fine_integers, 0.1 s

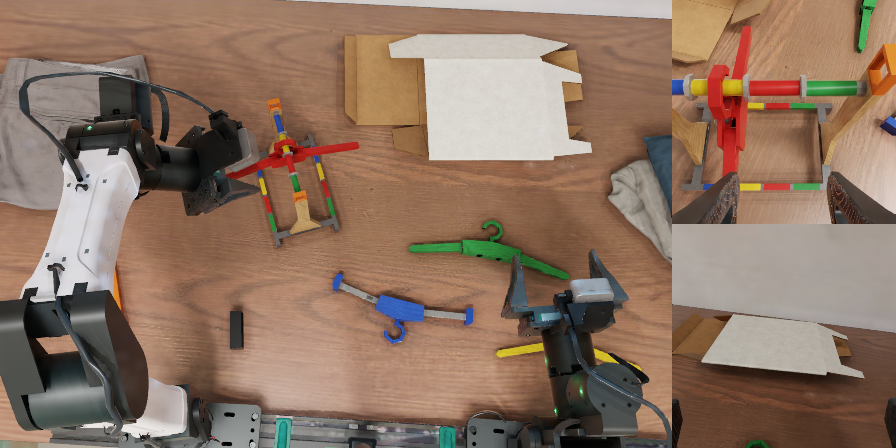R 237 -229 196, 99 9 -7, 10 -99 9, 94. L 342 183 172, 23 -70 -68, -95 -33 2, 42. Camera 48 39 921, 29 2 -96, 6 -100 0
23677,-22916,19602,22908,2119,21386,9400,34212,18341,17158,20471,-14494,8843,4247

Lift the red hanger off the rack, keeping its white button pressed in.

23677,-22915,19608,22906,2120,21389,9400,36840,18286,16580,20518,-14561,8867,4217
